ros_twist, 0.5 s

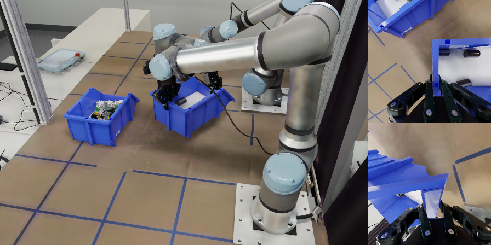R 254 -198 115, -23 69 -69, -46 -70 -54, 42. L 421 53 194, -1 0 -100, -56 -83 1, 17. Camera 177 1078 901, 14 -79 -60, -98 -17 0

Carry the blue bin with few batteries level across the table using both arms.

right_twist: {linear: {x: 0.011, y: 0.045, z: 0.001}, angular: {x: 0.00, y: 0.00, z: 0.00}}
right_gripper: {position: 0.002}
left_twist: {linear: {x: 0.010, y: 0.045, z: 0.001}, angular: {x: 0.00, y: 0.00, z: 0.00}}
left_gripper: {position: 0.000}
